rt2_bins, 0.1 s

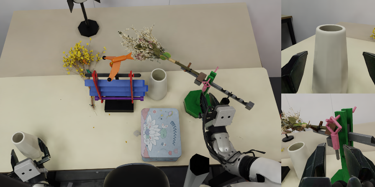R 322 -221 189, 100 8 -2, 7 -98 -17, 22. L 212 352 105, 90 43 2, 43 -90 0, 76. Camera -9 -3 864, 46 -2 -89, -5 -100 -1

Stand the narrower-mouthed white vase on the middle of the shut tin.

0 128 128 128 128 128 128 185 132 130 128 128 128 128 18
